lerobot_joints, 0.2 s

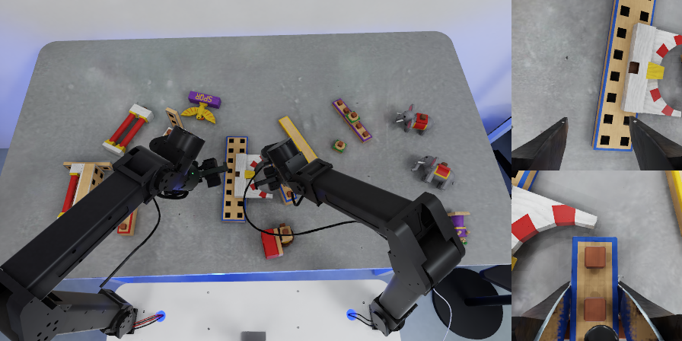R joints 37 103 63 -19 9 14, 361 -76 35, 47 17 -87, 33 -95 -1, 31. L joints -30 87 72 -52 0 -42, 298 116 139, 31 -21 -93, 14 -96 26, 49. Camera 5 -8 847, 41 0 -91, -1 -100 0
{"right_j1.pos": 36.8, "right_j2.pos": 103.3, "right_j3.pos": 63.1, "right_j4.pos": -19.0, "right_j5.pos": 9.3, "right_j6.pos": 14.2, "right_grip.pos": 35, "left_j1.pos": -30.3, "left_j2.pos": 86.7, "left_j3.pos": 71.6, "left_j4.pos": -51.6, "left_j5.pos": 0.0, "left_j6.pos": -42.4, "left_grip.pos": 55}

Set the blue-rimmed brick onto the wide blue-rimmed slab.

{"right_j1.pos": 36.7, "right_j2.pos": 99.5, "right_j3.pos": 65.4, "right_j4.pos": -22.7, "right_j5.pos": 7.9, "right_j6.pos": 17.4, "right_grip.pos": 0, "left_j1.pos": -30.0, "left_j2.pos": 83.1, "left_j3.pos": 66.8, "left_j4.pos": -44.4, "left_j5.pos": 3.4, "left_j6.pos": -47.8, "left_grip.pos": 54}
